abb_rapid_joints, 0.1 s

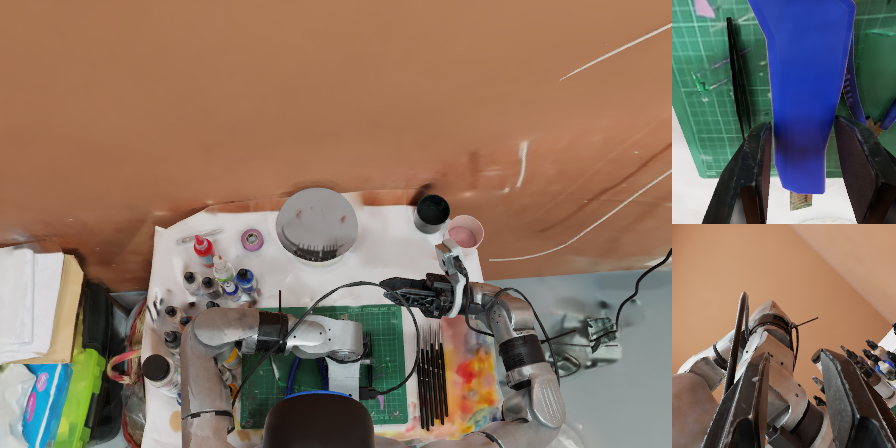R joints -37 -55 27 17 91 40 75, 272 -92 251, 6 96 29, 65 18 -74, 26. L joints -87 25 -91 -9 12 1 -74, 200 -28 69, 0 -2 -100, 2 100 -2, 32. Camera 14 -6 1121, 39 -1 -92, -2 -100 0
T_ROB_R: MoveAbsJ [-36.6,-55.1,26.5,17.1,91.3,39.9,75.1], vmax, fine, tool0;
T_ROB_R: g_MoveTo 25.6;
T_ROB_L: MoveAbsJ [-87.1,25.1,-91.3,-9.4,11.7,1.2,-74.5], vmax, fine, tool0;
T_ROB_L: g_MoveTo 31.8;

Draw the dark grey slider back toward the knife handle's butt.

T_ROB_R: g_MoveTo 26.3;
T_ROB_L: MoveAbsJ [-89.3,23.7,-94.2,-7.5,9.8,1.6,-72.8], vmax, fine, tool0;
T_ROB_L: g_MoveTo 0.0;
